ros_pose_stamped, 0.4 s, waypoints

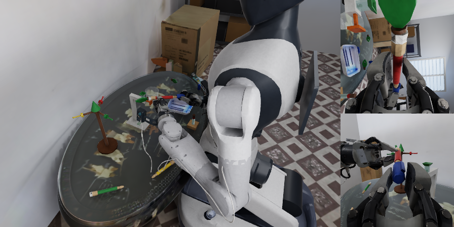R 297 -74 271, 63 62 46, 71 -71 -1, 19. L 376 16 292, 67 -74 0, -8 -7 99, 15. Camera -47 700 958, 34 -64 -69, -89 -47 0
right_pose: {position: {x: 0.2974, y: -0.0738, z: 0.2706}, orientation: {x: -0.480, y: -0.194, z: -0.790, w: 0.329}}
right_gripper: {position: 0.0195}
left_pose: {position: {x: 0.3762, y: 0.0165, z: 0.2923}, orientation: {x: 0.672, y: 0.220, z: 0.291, w: 0.644}}
left_gripper: {position: 0.0151}

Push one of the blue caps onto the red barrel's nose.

right_pose: {position: {x: 0.3054, y: -0.0674, z: 0.2726}, orientation: {x: -0.480, y: -0.195, z: -0.790, w: 0.328}}
right_gripper: {position: 0.0000}
left_pose: {position: {x: 0.3762, y: 0.0165, z: 0.2923}, orientation: {x: 0.672, y: 0.221, z: 0.290, w: 0.644}}
left_gripper: {position: 0.0000}
